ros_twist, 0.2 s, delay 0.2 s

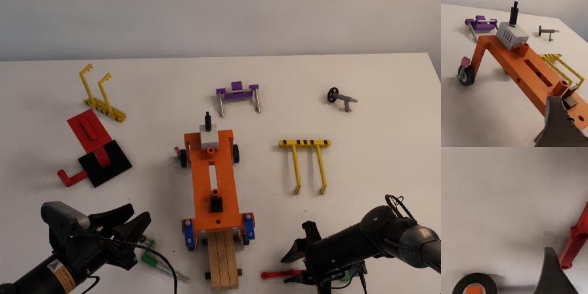R 227 -117 24, -4 57 -82, -100 -5 1, 33. L 273 156 206, 72 -63 -29, -53 -76 37, 35. Camera 15 26 813, 54 -2 -84, -3 -100 0

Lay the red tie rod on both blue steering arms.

right_twist: {linear: {x: 0.000, y: 0.012, z: -0.019}, angular: {x: 0.00, y: 0.00, z: 0.00}}
right_gripper: {position: 0.032}
left_twist: {linear: {x: 0.000, y: 0.000, z: 0.000}, angular: {x: 0.00, y: 0.00, z: 0.00}}
left_gripper: {position: 0.035}
